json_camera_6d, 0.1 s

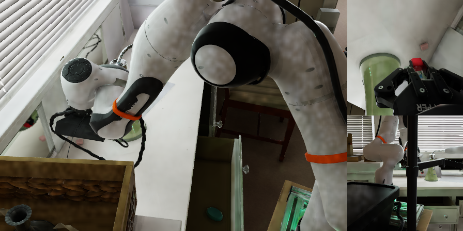R -271 36 1075, -14 42 90, -98 -18 -7, 28. Camera 766, 0 -78 -62
{"arm": {"position": [-0.271, 0.036, 1.075], "rotation": [-0.127, 0.889, -0.439, -0.981, -0.177, -0.074], "gripper": 0.028}}

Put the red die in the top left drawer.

{"arm": {"position": [-0.224, 0.044, 1.041], "rotation": [-0.018, 0.869, -0.494, -0.988, -0.092, -0.125], "gripper": 0.000}}
